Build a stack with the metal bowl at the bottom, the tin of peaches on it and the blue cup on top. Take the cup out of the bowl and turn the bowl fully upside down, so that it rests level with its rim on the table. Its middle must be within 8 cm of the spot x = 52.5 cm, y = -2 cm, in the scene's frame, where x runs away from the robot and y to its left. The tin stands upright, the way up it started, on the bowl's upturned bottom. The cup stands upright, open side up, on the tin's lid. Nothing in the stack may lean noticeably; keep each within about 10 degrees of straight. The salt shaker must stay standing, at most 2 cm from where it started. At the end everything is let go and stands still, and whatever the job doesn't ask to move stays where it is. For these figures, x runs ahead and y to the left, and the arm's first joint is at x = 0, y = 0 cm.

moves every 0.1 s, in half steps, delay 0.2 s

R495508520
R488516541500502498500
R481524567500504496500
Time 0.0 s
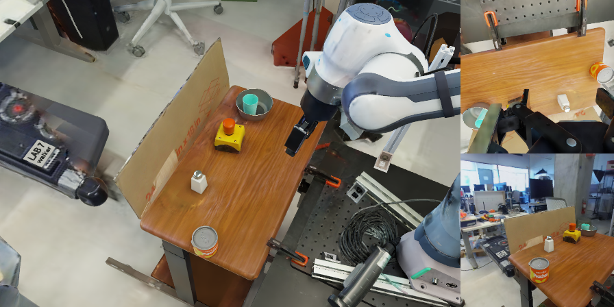C554 R538686391480598498444487418088e647582335

R476530589500504494500
R471532603500502492500
R469534609500502492500
R467534611502502492500
R467534611502502492500
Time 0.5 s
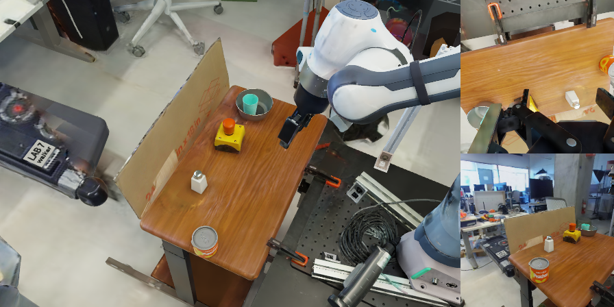C554 R536690401481598498441487420088e638579340

R467534611502500490500
R467534613502500490500
R467534613502500492500
R467536613502502492495
R467536611500502492495
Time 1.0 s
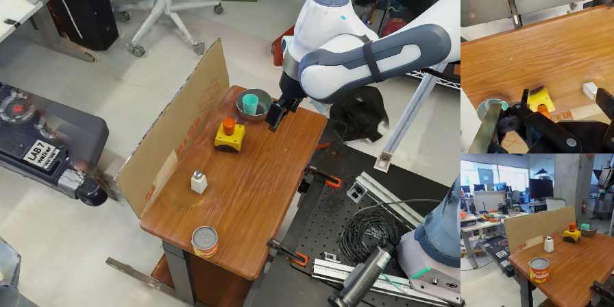C554 R531696418485599499438490422088e621577351

R465536608500502494500
R463536608500502494500
R463536606498502494500
R463536606498502494500
R463538604498502494500
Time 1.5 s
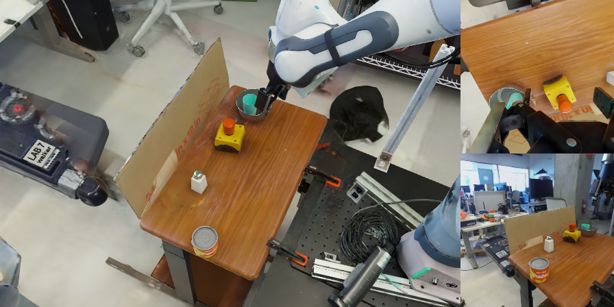C554 R527703435489599500436493423083e606580361

R465540602496504494500
R465540600496504494500
R467544599494504494500
R467546597494502494500
R467548597496502494500
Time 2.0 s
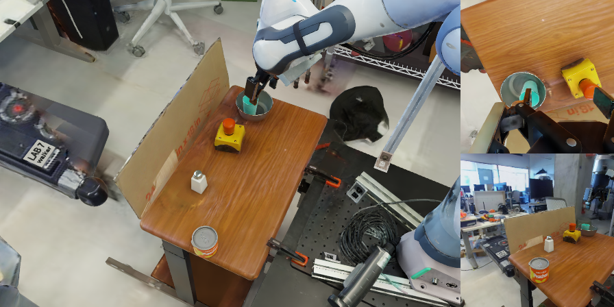C554 R522710452493600502433496426083e593587372

R468554589496502494494
R470554579496502494494
R473550565496502494500
R477544555496502496500
R480532545
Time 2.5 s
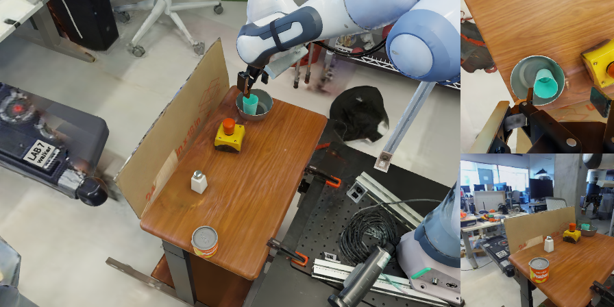C554 R518719467497600502431499427077e583596382

R484526533496502498500
R489522526
R491518520
R491518516496502500500
R493516514496504500500
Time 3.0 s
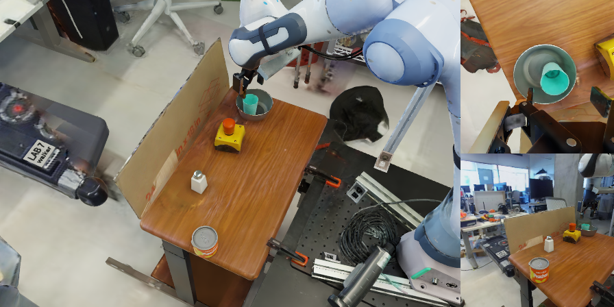C554 R516726473499600502431501428077e577603387

R493516514
R493516514
R493510512
R494506510
R494500510
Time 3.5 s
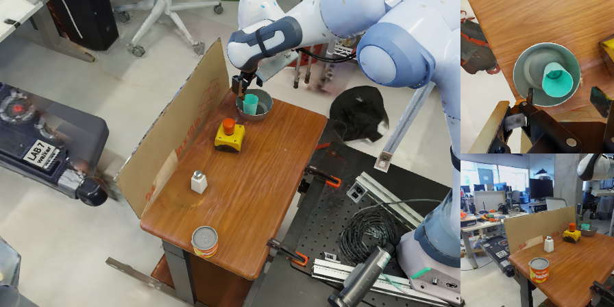C554 R516729474500600501430501428077e576605388

R494498508
R494498508
R496498508
R496500506
R498500504
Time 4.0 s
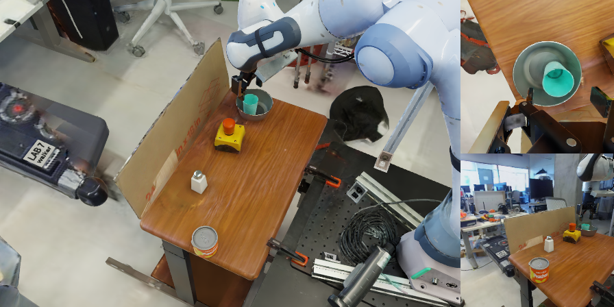C554 R515730474500600501430500429077e575606389

hold
hold
hold
hold
hold
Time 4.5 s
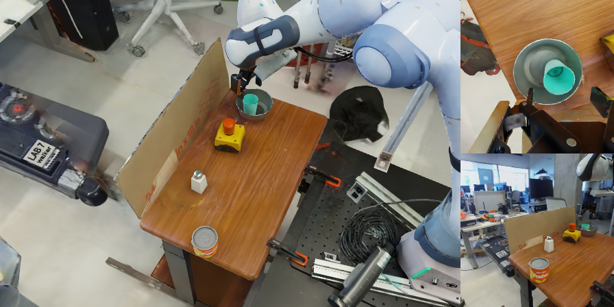C554 R515730475499600500429500429077e575607389

R504510494
R506522492500500498500
R506536490
R506542492
R504540494
R500534498
R500526502
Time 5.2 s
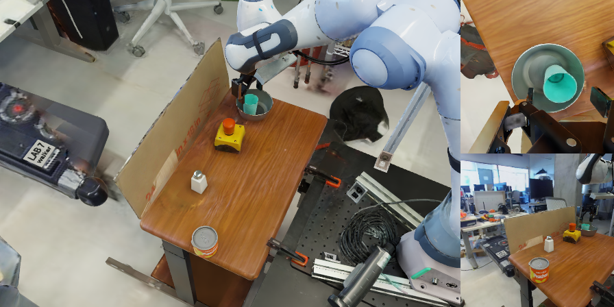C554 R516734474501600498429500429077e574608390

R498522502
R498520502
R496520502
R496522502
R498516504
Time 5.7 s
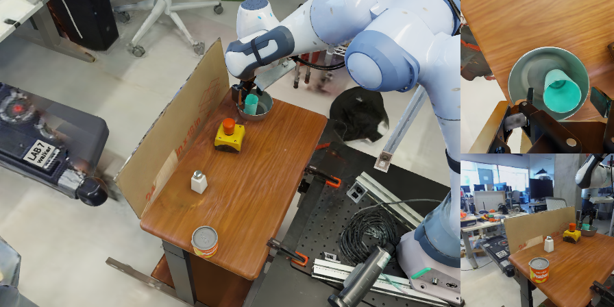C554 R516739474502600498429500430077e573611391

R498510504
R498504504
R498502504
R496500504
R498502502
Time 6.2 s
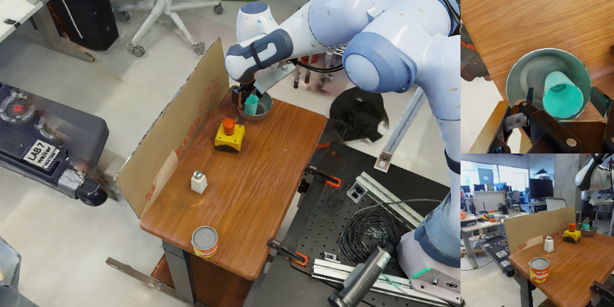C554 R516741473502600499429500430077e572612392

hold
R504502498
R504502496
R504500496
R502498496
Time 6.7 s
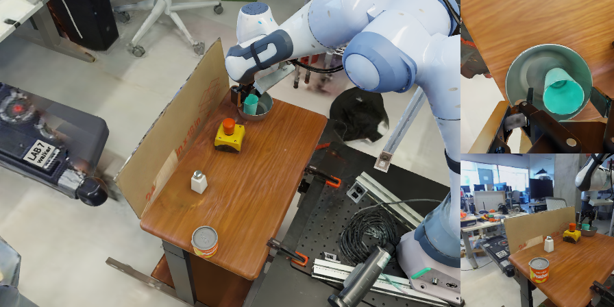C554 R515741474500600500429500430077e572612392

R502496498
R500496498
R500496498
R500496498
R500496498
R500496498
R500496498
R500496498
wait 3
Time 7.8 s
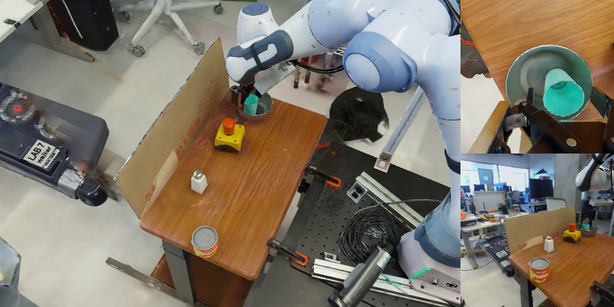C554 R515741474500600500429500429077e572612392

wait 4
R500500500498500500460
R500500500498500500460
R500500500498500500460
R500500500498500500460
R504502500498500500460
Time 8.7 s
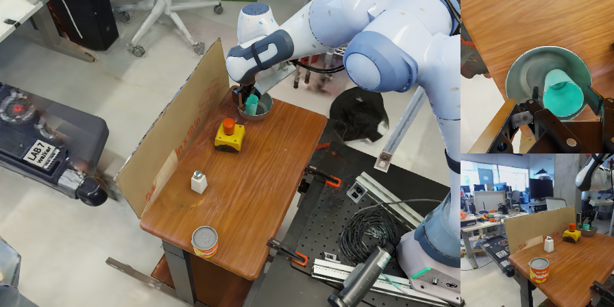C554 R515741474500600500429500429061e572611392

R504502500498500500460
R502504500498500500460
R502504500500500498460
hold
hold
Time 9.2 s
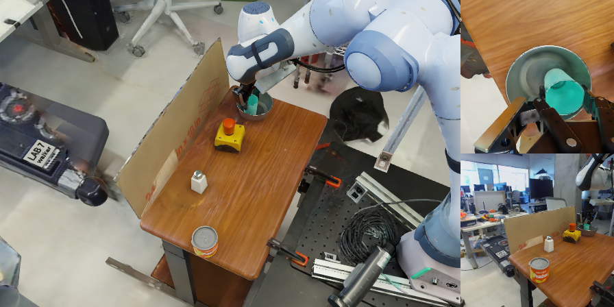C554 R516741474500600500429499429049e573611392

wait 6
R500478500
R500452500500498498490
R500404500
R498360504502496500490
R496330500
R494318492504496502490
R479358469504492500490
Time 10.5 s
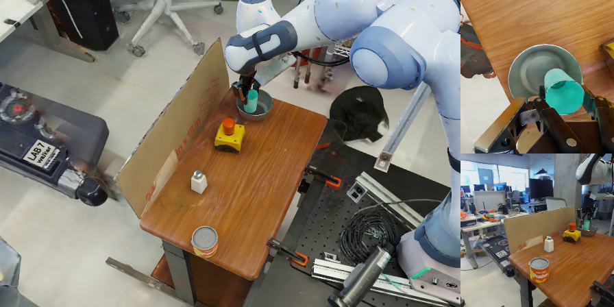C554 R515731473501600498431499428049e575607389

R464404450504490500490
R451442436504490500490
R464474448504494498490
R465486444502494498490
R463488442502492500490
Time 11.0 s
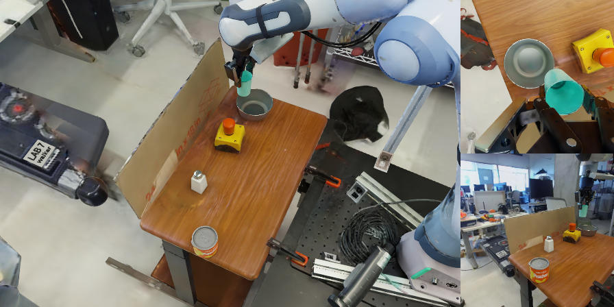C554 R508710467500600498436499423049e579598382

R455486434502490500490
R464484446504494500490
R463482442504494502490
R459482440504492502490
R453482434504490502490
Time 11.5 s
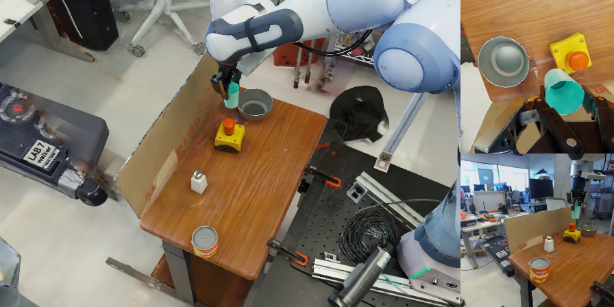C554 R499711455501600498441499419049e577598379

R462482448504494502490
R460484446504494502490
R459484444504492502490
R451484438504490502490
R460482450506494502490
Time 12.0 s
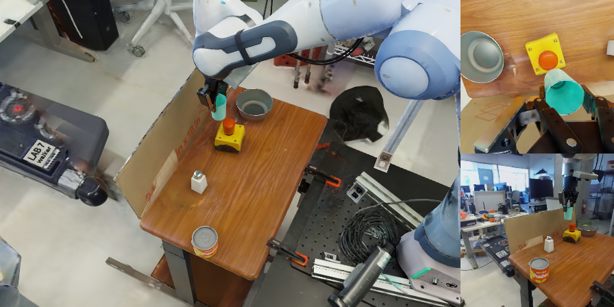C554 R490710444501600497447498415049e575598375

R456488448506494502490
R452494448506492502490
R445498443504490502490
R450526454504492502490
R457554470506494504490
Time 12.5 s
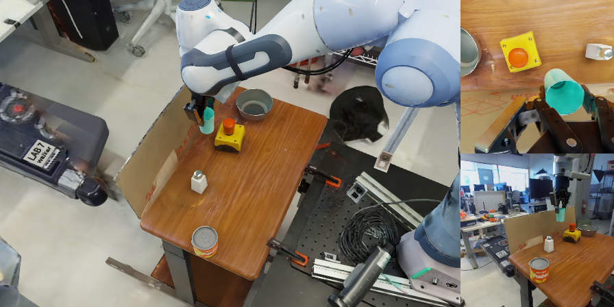C554 R482711431502600497454499411049e573598372

R466562490506498504490
R478578507506500504490
R483584513506500504490
R485572513506500504490
R485566511506500504490
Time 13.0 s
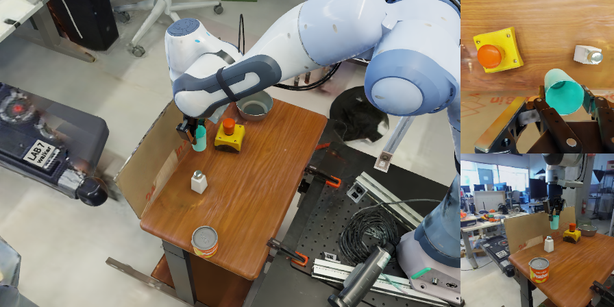C554 R477721424502600497458499409049e568602371

R485554511504500506490
R485546511504500506490
R485538511504500506490
R485530513504500506490
R483518513504500506490
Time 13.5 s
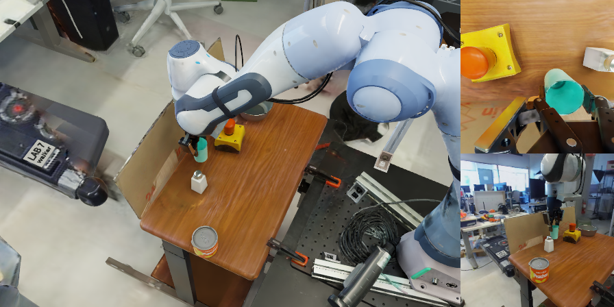C554 R477734424503600498458499409049e564607373

R483514513504500506490
R481512513504500508490
R481512513504500508490
R483514513504500508490
R483514513504500506490
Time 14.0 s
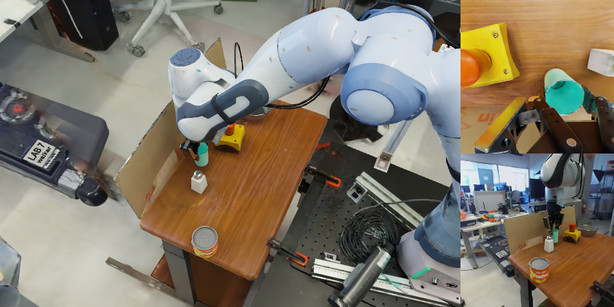C554 R478739424503600498458500409049e562609374

R485512511502500506490
R483506511502500506490
R481500513502500506490
R481498513502500508490
R483498513502500506490
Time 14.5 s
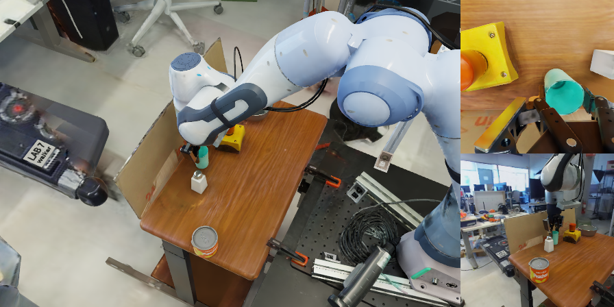C554 R478741424503600498458500409049e561611374

R483498513502500506490
R485500511502500506490
R488500509
R494500506
hold
hold
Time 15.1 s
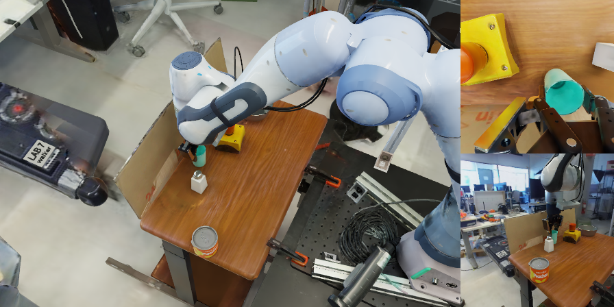C554 R476741426501600499458500409049e561611375

hold
hold
R500500498500500500527
R500500498500500500527
R500500498500500500527
R500500498500500500520
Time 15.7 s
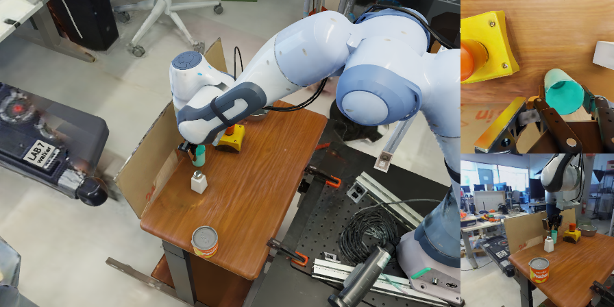C554 R475741426500600499458500409053e561611375

R500500498500500500511
R500500498
R502500498
R502500500
R502500500
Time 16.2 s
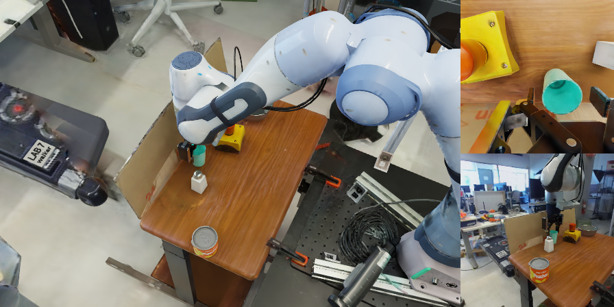C554 R475741426500600499458500409076e562611375

R502500500
R502500500
R502500500
R502500500
R502476500
R500454498500500502500
R515424521499496512500
R532400542497494522500
R553406559497492528491
R571424565495490530491
R577442562495488530494
R573458556495488530495
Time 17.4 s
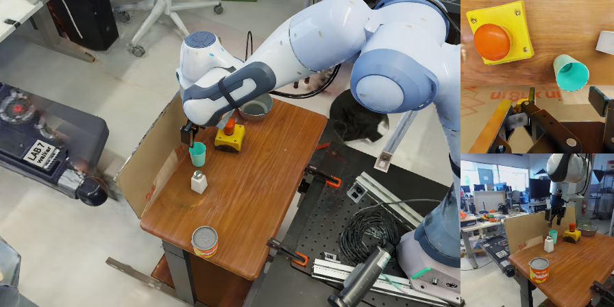C554 R476730434489599499461495408070e568605377

R570464553497488532495
R564466551497488532495
R562470553497486532495
R561472557496486534495
R558474555499488532495
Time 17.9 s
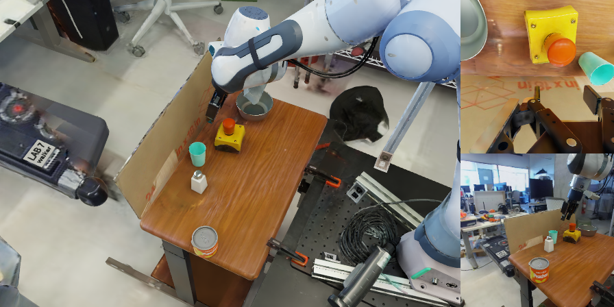C554 R488724449469595495470485406061e581599385

R555480557499488532495
R553484559498486534495
R546488552499486532500
R546498554496486534495
R541506558494484534495
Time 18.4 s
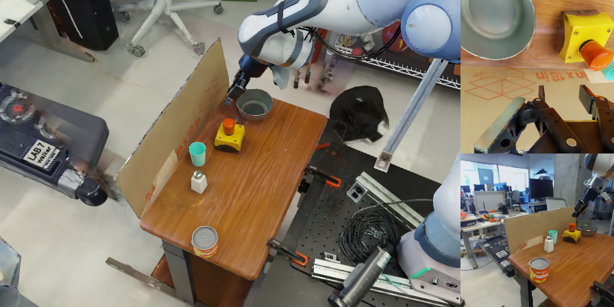C554 R499721463450586491480479404051e593599394

R533506558494486534500
R529512565494486536500
R527514571494486538500
R523516567494486538500
R521518567494486536491
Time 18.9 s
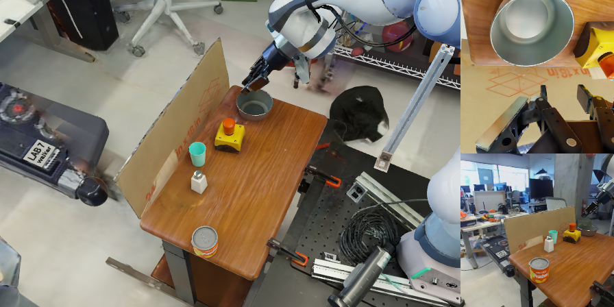C554 R511723474436575486492475403046e603604404

R515520561496488534491
R508518552497490530494
R502514544497490526500
R498508536497492522500
R495506528497492520500
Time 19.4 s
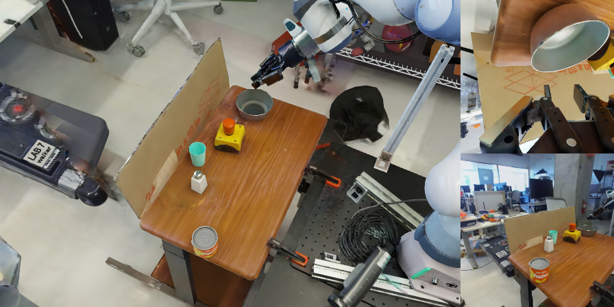C554 R518728485424562480503473404037e611614414

R493506520497494518500
R493508514497494516500
R493508512497494514500
R493508512497494512500
R495506512497494512500
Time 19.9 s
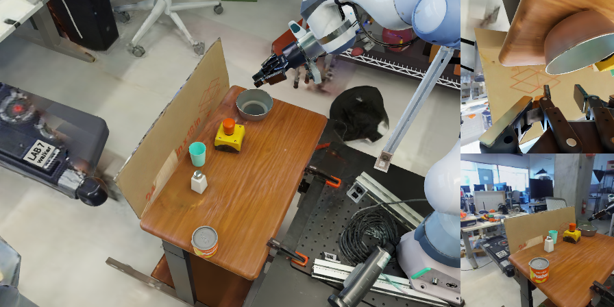C554 R519732489420555477508473404038e614622419

R496502508498494510500
R496500506498496508500
R494496502498496506500
R494492500498496506500
R494490498498496504500
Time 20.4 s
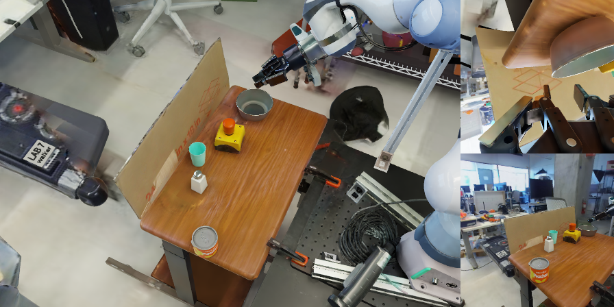C554 R520734490418552476511473404038e615626421

R494490498
R496494500
hold
hold
hold
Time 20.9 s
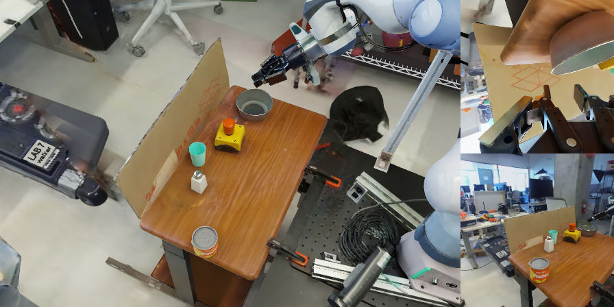C554 R519733491417550475512473405038e615627421

hold
hold
hold
hold
hold
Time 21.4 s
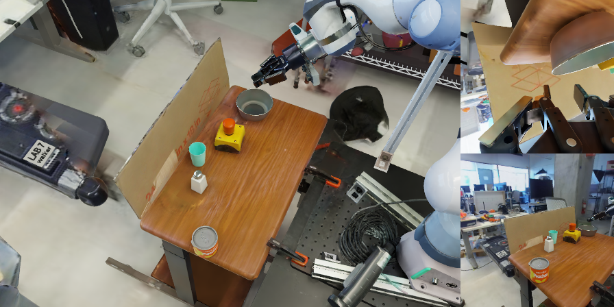C554 R519733491417550474513473405038e615628422

Re472490493
Re445484485
Re417478478
R496494502
R492488502506500498500
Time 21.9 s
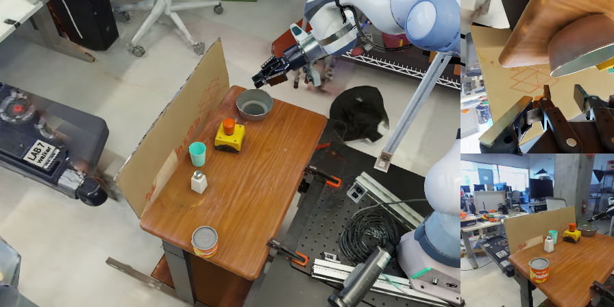C554 R520734490417549473513470405038e613628421

R496486500
R508492500
R514500501
R514506497
R506506492
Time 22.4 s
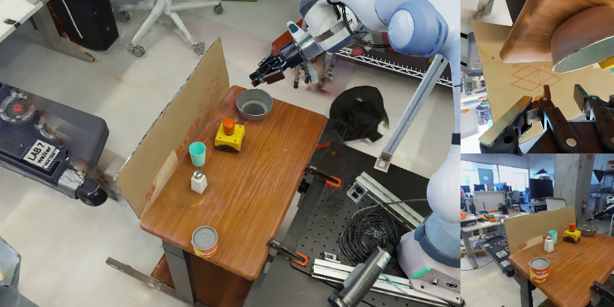C554 R518732491418551474513473405038e604625419

R498504492
R494500494
R494498498
R494496500
R496496500
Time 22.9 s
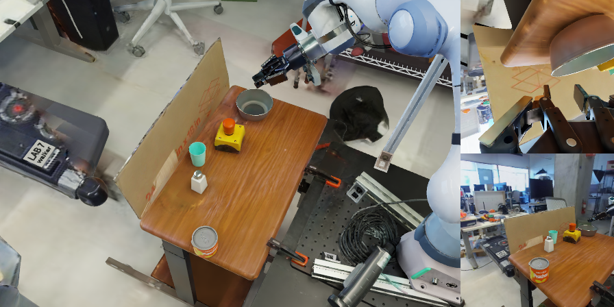C554 R519733490417550474513472405038e605625419

hold
hold
hold
hold
hold
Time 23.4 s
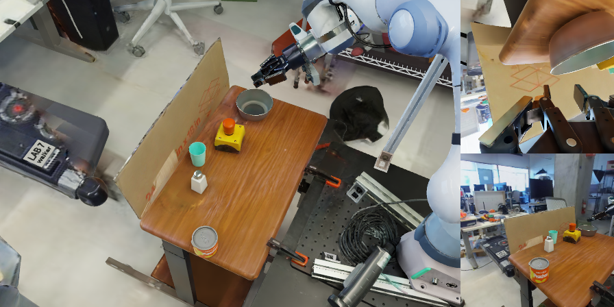C554 R519733490417550474513472405038e604625419

R498512500500506500500
R496522500500510500500
R494530500500514500500
R492534498500514500500
R492532498502514500500
R492530500502512500500
R494524502502510500500
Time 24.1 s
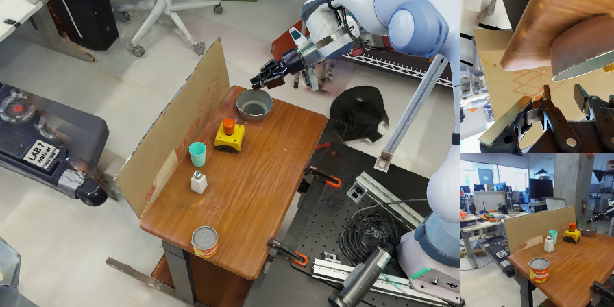C554 R518736490416549479507471405038e604625419

R496522504502508500500
R496522506502508500500
R494524506504510500500
R494522506504508500500
R494518506502506500500
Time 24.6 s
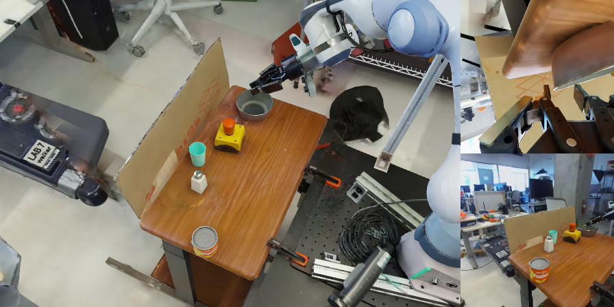C554 R517740489415550484501471404038e604625419

R496514506
R498510508
R498510508
R498510508
R498510508
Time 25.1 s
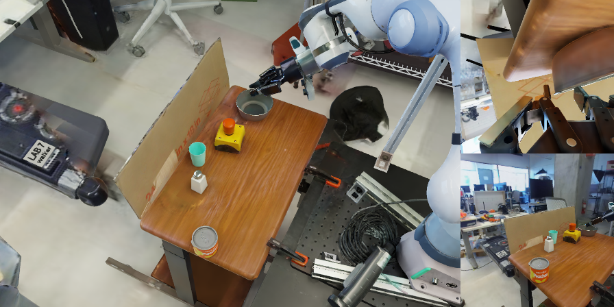C554 R516741488414550486499471404038e604625419

R498508506
R498506506
R498504506
R498500506
R498498508
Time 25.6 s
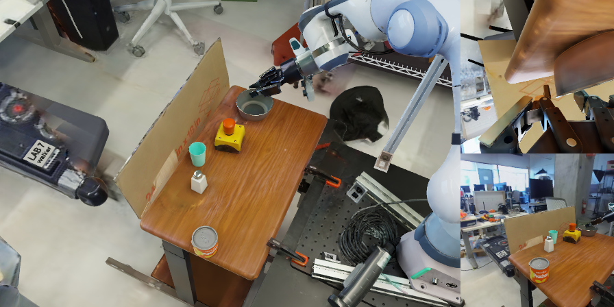C554 R516742489415550487498472404038e604625419

R498498506
R498500504
hold
hold
hold
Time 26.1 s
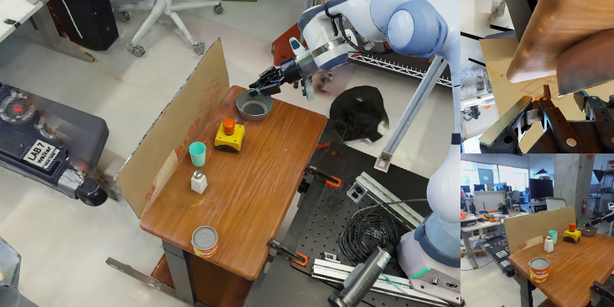C554 R516742489414550487498472404038e604626419

hold
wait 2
R500498500500500500463
R500498500500500500462
R500498500500500500465
R500498498500500500475
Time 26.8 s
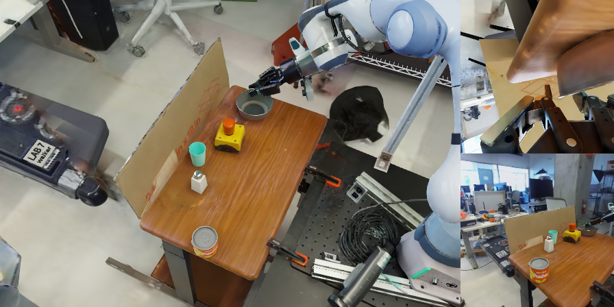C554 R516742490414550487498472404030e604626419

R500500498500500500484
R500500498500500500493
R500500498500500500493
R500500498500500500493
hold
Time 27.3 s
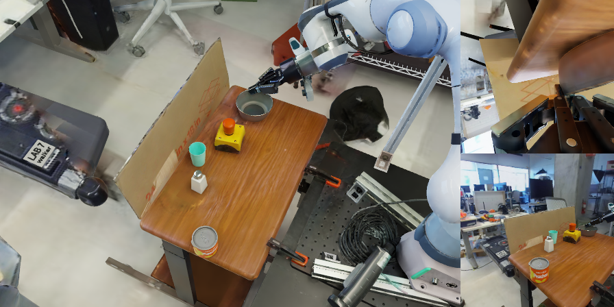C554 R516742490414550487498472404007e603625419

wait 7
R502480490494502494493
R505460484491504488493
R509440468479508475493
R514426455472512465493
R519426441466514456493
R523430433466514452493
R529440429464516450493
R533446429464516450493
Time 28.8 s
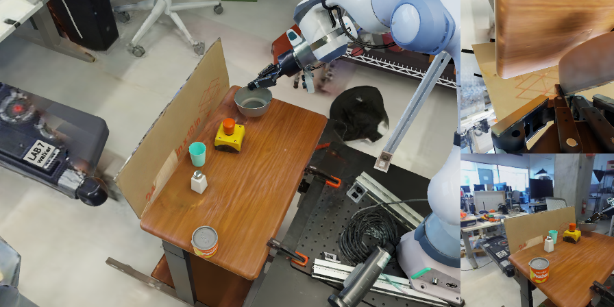C554 R515734486419557485488460409007e601617414

R535454432464518450493
R535456434464518450493
R535460434464518450493
R533462431462518452493
R533464429462518452493
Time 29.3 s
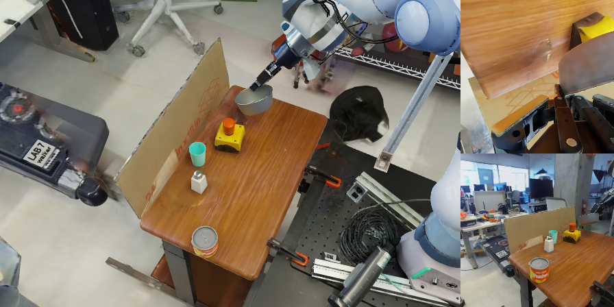C554 R517725475435573477468447422007e597605403

R535468432462518454493
R535472432462518452493
R535474434464518452493
R533478433464518452493
R531478437464518452493
